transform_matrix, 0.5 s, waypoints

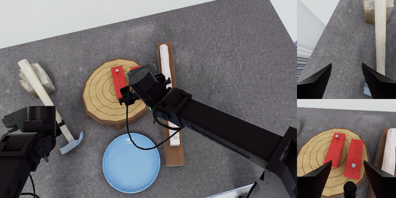R 451 -60 134, 71 15 -68, 15 -99 -6, 69. L 381 301 126, 44 50 -75, 39 -86 -34, 62. Camera 135 -6 752, 38 -11 -92, -29 -96 -1
right matrix: 0.683 0.154 0.714 0.451 0.066 -0.987 0.150 -0.060 0.728 -0.055 -0.684 0.134; gripper: 0.069
left matrix: 0.812 0.386 0.437 0.381 0.142 -0.857 0.495 0.301 0.566 -0.340 -0.751 0.126; gripper: 0.062

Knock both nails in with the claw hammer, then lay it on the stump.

right matrix: 0.288 0.570 0.770 0.410 0.126 -0.819 0.559 -0.124 0.949 -0.064 -0.308 0.147; gripper: 0.070
left matrix: 0.813 0.386 0.436 0.416 0.143 -0.858 0.494 0.275 0.564 -0.339 -0.752 0.120
